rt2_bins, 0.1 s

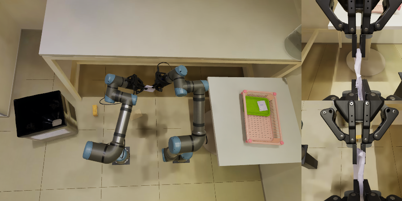R 463 22 925, 0 52 -86, 100 1 0, 9. L 463 80 898, 0 -86 -51, -100 0 1, 11. Camera -122 195 2373, 31 -10 -95, -3 -100 9

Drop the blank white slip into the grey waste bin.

0 128 128 128 128 128 128 255 128 128 128 128 128 128 255
